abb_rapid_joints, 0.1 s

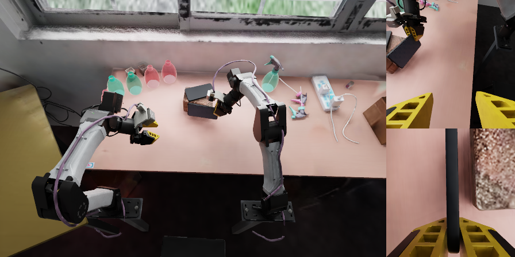R joints 14 138 120 -69 -33 -64, 443 -108 68, -9 53 -84, 97 -15 -19, 9. L joints -7 71 60 -54 55 55, 236 142 232, 14 -84 -52, -97 -21 8, 49. Camera -169 8 943, 51 -1 -86, 2 -100 2
T_ROB_R: MoveAbsJ [14.1,137.7,119.9,-69.0,-32.5,-63.5], vmax, fine, tool0;
T_ROB_R: g_MoveTo 8.8;
T_ROB_L: MoveAbsJ [-7.3,70.8,60.1,-54.2,54.9,54.7], vmax, fine, tool0;
T_ROB_L: g_MoveTo 48.9;

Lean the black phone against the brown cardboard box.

T_ROB_R: MoveAbsJ [13.4,141.0,123.0,-70.5,-33.3,-64.9], vmax, fine, tool0;
T_ROB_R: g_MoveTo 0.0;
T_ROB_L: MoveAbsJ [-7.3,70.8,60.1,-54.2,54.8,54.7], vmax, fine, tool0;
T_ROB_L: g_MoveTo 50.1;
